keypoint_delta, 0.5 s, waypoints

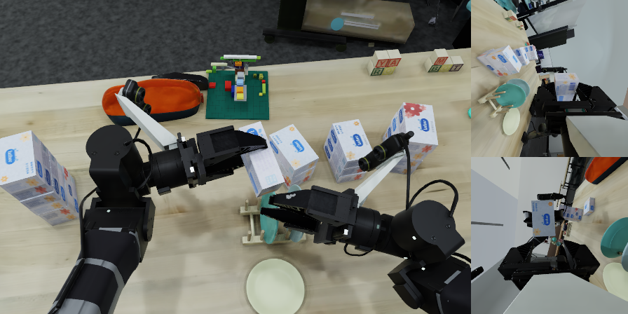R 56 518 212, -96 -11 24, -6 97 22, 90. L 27 487 290, 96 0 29, 8 -97 -23, 60. Camera 768, 0 87 49, 100 0 0

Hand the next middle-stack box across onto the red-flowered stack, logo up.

R482479533503492497499499504 L500500500499517504501484496
